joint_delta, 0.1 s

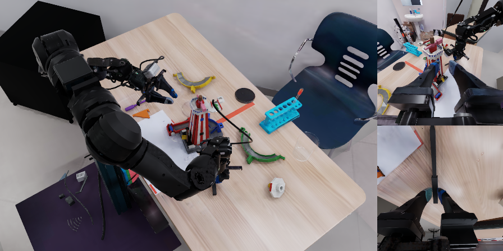R joints 39 34 -68 60 40 27 -61, 271 -202 28, -4 -4 -100, 84 -54 -2, 11. L joints 3 -43 27 103 -30 -31 0, 266 31 231, 47 -86 -20, -88 -48 1, 19. Camera -98 -572 1094, 33 47 -82, 83 -56 1

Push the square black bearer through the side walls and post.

R507533516569529485454489 L500500500500500500500501
